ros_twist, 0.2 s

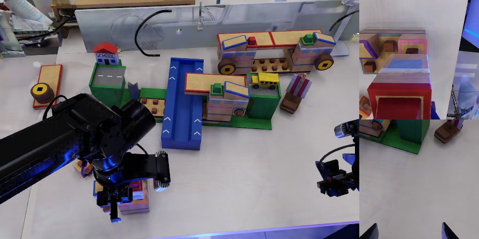R 259 -312 177, 68 19 -71, 26 -96 0, 54. L 230 110 114, 0 0 -100, -100 -9 0, 31. Camera -2 0 710, 56 -2 -83, -2 -100 1

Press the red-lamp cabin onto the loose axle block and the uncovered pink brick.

right_twist: {linear: {x: 0.000, y: 0.000, z: 0.000}, angular: {x: 0.00, y: 0.00, z: 0.00}}
right_gripper: {position: 0.055}
left_twist: {linear: {x: 0.000, y: 0.000, z: 0.000}, angular: {x: 0.00, y: 0.00, z: 0.00}}
left_gripper: {position: 0.000}
